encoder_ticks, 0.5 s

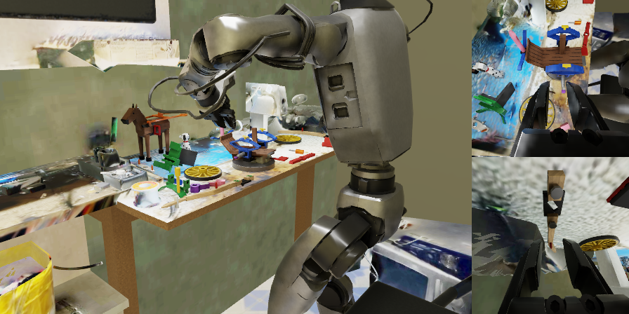R joints -35 -87 69 23 -102 -5 -31, 248 -347 44, 49 19 -85, -36 93 0, 26. L joints -28 95 -34 -23 -53 13 -42, 221 127 120, 15 -70 -70, -98 -21 1, 22. Camera -363 749 302, 64 -71 -29, -74 -67 0
1652,1061,2831,2314,885,1994,1693,26,1728,3124,1658,1786,1450,2200,1572,22

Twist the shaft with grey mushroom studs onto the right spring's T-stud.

1641,1109,2835,2357,871,1995,1697,26,1728,3124,1658,1786,1450,2200,1572,22
